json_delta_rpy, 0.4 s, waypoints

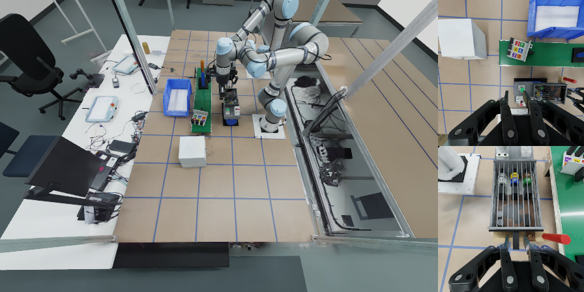R 333 50 129, -1 34 -94, 100 5 1, 38. L 418 389 342, 0 0 -100, 5 -100 0, 38. Camera 461 1142 1032, -4 -49 -87, -100 0 5

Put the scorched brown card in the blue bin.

{"right": {"position": {"x": -1.1, "y": -0.6, "z": -2.4}, "rotation": {"roll": 0.0, "pitch": 0.4, "yaw": 0.0}, "grip": 0.00}, "left": {"position": {"x": -0.2, "y": -0.1, "z": -0.2}}}
